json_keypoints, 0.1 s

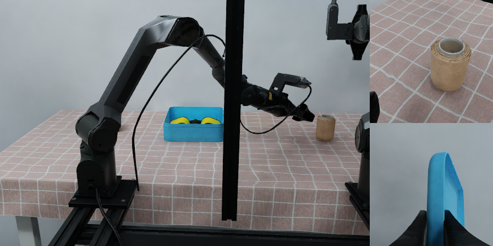R 394 -352 308, 97 -15 -17, 17 -2 98, 10. L 327 -200 92, 47 -77 -42, -85 -52 0, 87. Camera -735 57 419, 95 6 -32, 6 -100 -1
{"right": {"points": [276.9, -334.2, 328.5, 391.2, -351.4, 293.0, 396.3, -352.1, 322.6]}, "left": {"points": [270.8, -107.7, 143.1, 281.7, -228.4, 92.2, 373.3, -172.5, 92.3]}}

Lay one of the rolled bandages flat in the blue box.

{"right": {"points": [277.0, -334.0, 328.4, 392.0, -351.5, 297.5, 395.6, -352.0, 317.7]}, "left": {"points": [268.9, -130.3, 141.8, 275.7, -255.9, 103.0, 370.8, -204.4, 103.6]}}
